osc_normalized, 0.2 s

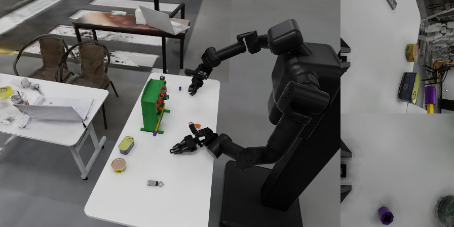R 495 -357 18, 37 20 -91, 48 -88 1, 39. L 488 191 18, 81 46 -36, 49 -87 0, 14. Camera 330 950 1042, 17 -70 -69, -97 -24 0

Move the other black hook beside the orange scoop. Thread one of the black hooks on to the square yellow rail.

[0.008, 0.005, -0.004, 0.000, 0.000, 0.000, 0.36, 0.000, 0.000, 0.000, 0.000, 0.000, 0.000, 0.80]
